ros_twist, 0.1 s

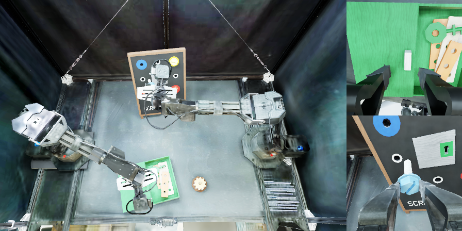R 197 64 268, 78 29 -55, 14 -94 -30, 24. L -160 111 102, 1 2 -100, 25 -97 -1, 36. Camera -286 -20 962, 44 -1 -90, -1 -100 0

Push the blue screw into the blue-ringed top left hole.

right_twist: {linear: {x: 0.013, y: 0.034, z: 0.076}, angular: {x: 0.64, y: 0.09, z: -0.17}}
right_gripper: {position: 0.000}
left_twist: {linear: {x: 0.000, y: 0.000, z: 0.000}, angular: {x: 0.00, y: 0.00, z: 0.00}}
left_gripper: {position: 0.036}
